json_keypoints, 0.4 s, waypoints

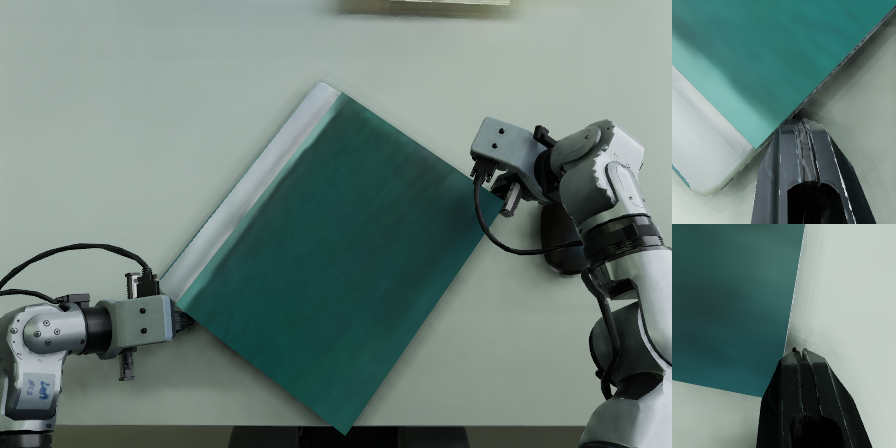R 338 -188 15, 6 32 -94, 89 -44 -9, 0. L 172 194 11, 11 -66 -75, -99 -14 -3, 0. Camera 144 10 702, 21 0 -98, 1 -100 0
{"right": {"points": [329.9, -227.3, 128.2, 328.7, -184.1, 15.9, 346.5, -192.9, 14.1]}, "left": {"points": [158.4, 273.0, 100.7, 162.1, 192.7, 11.0, 181.9, 195.5, 11.5]}}

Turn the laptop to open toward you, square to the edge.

{"right": {"points": [306.5, -233.1, 110.3, 284.5, -175.2, 7.0, 302.8, -181.3, 1.7]}, "left": {"points": [197.6, 269.9, 110.0, 203.5, 190.3, 19.9, 223.3, 193.2, 20.8]}}
